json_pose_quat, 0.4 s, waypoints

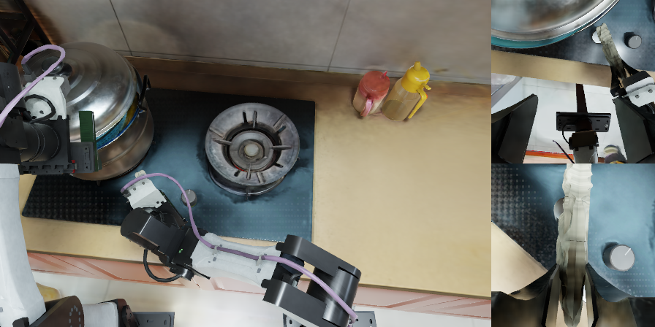R 253 161 89, 73 41 -55, 56 -82 12, 25. L 270 275 314, 48 -1 -88, 2 -100 2, 87. Camera -19 -36 895, 44 0 -90, 0 -100 0
{"right": {"position": [0.253, 0.161, 0.089], "rotation": [0.089, -0.833, -0.284, -0.467], "gripper": 0.025}, "left": {"position": [0.270, 0.275, 0.314], "rotation": [0.008, 0.969, 0.012, 0.247], "gripper": 0.087}}

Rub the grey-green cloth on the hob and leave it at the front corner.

{"right": {"position": [0.244, 0.216, 0.084], "rotation": [0.118, -0.741, -0.453, -0.482], "gripper": 0.000}}
